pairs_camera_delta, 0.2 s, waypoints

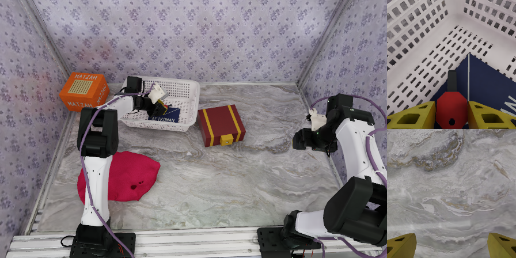R 398 62 793, 0 35 94, 99 9 -4, 60. L -140 -102 1045, 62 3 79, 53 72 -45, 25. Camera 848, 2 -57 -82

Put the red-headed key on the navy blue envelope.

R: position x=+0 y=+0 z=+0 grip=-1 | L: position x=-3 y=+18 z=+12 rotation rx=-1.9 ry=+0.0 rz=-0.1 grip=-11
